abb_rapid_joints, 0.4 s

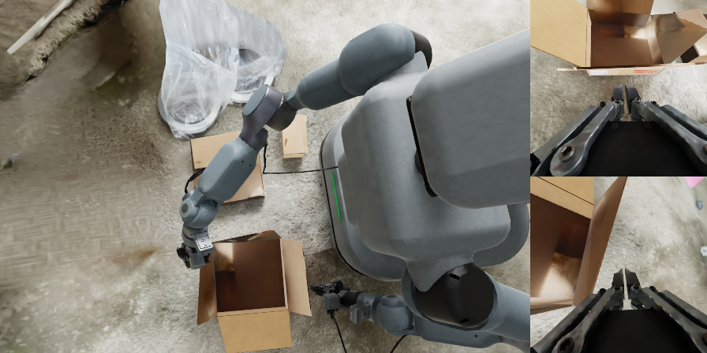R joints -25 86 -31 52 -21 -8 -34, 561 157 130, 34 56 -76, 88 9 46, 5. L joints 127 -65 -38 -109 -26 4 11, 152 287 135, 64 -21 -74, -14 -98 15, 6. Camera 279 62 1333, -2 -14 -99, -99 15 0
T_ROB_R: MoveAbsJ [-24.7,85.5,-30.8,51.9,-20.9,-8.1,-33.6], vmax, fine, tool0;
T_ROB_R: g_MoveTo 5.2;
T_ROB_L: MoveAbsJ [127.2,-64.8,-37.8,-108.8,-25.7,4.2,10.8], vmax, fine, tool0;
T_ROB_L: g_MoveTo 5.6;

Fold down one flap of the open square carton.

T_ROB_R: MoveAbsJ [-28.6,82.2,-31.6,60.6,-21.7,-11.5,-32.9], vmax, fine, tool0;
T_ROB_R: g_MoveTo 5.0;
T_ROB_L: MoveAbsJ [125.1,-63.5,-37.9,-112.9,-25.8,8.9,9.6], vmax, fine, tool0;
